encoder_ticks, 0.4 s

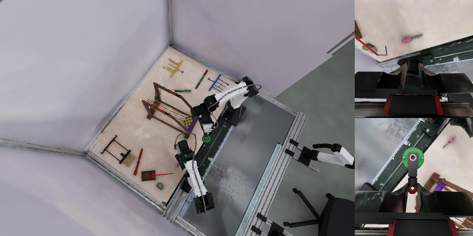R joints 53 85 69 -61 -42 -71, 102 -22 160, -45 54 -71, 78 63 -1, 25. L joints -40 59 43 -75 -8 -13, 88 255 102, 8 11 -99, -46 -87 -14, 33. Camera 128 300 1298, 15 -24 -96, -84 -54 1
2650,3017,2828,1356,1573,1238,25,1592,2722,2543,1196,1961,1906,33

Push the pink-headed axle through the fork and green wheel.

2650,3017,2828,1356,1573,1238,0,1675,2721,2521,1226,1967,1732,33
